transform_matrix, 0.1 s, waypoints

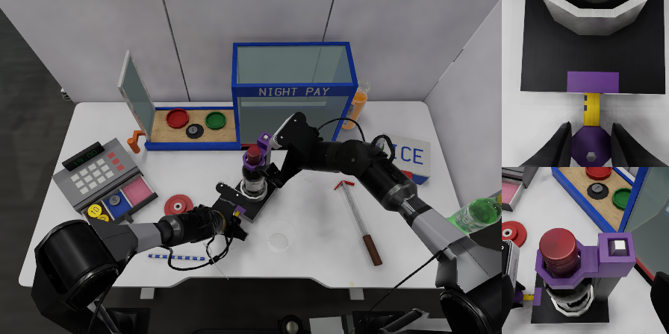R 351 -46 251, 42 63 -65, 83 -56 -1, 99. L 266 60 30, 34 -22 -91, -53 -85 1, 27. Camera -4 -9 855, 47 2 -88, 2 -100 -1
right matrix: 0.370 0.830 0.418 0.351 0.537 -0.558 0.632 -0.046 0.758 -0.010 -0.653 0.251; gripper: 0.099
left matrix: 0.774 -0.533 0.341 0.266 -0.485 -0.846 -0.222 0.060 0.407 0.007 -0.914 0.030; gripper: 0.027

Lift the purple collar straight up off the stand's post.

right matrix: 0.373 0.824 0.426 0.365 0.530 -0.566 0.631 -0.021 0.761 -0.010 -0.648 0.223
left matrix: 0.776 -0.532 0.339 0.266 -0.486 -0.847 -0.216 0.061 0.402 0.003 -0.916 0.030; gripper: 0.017
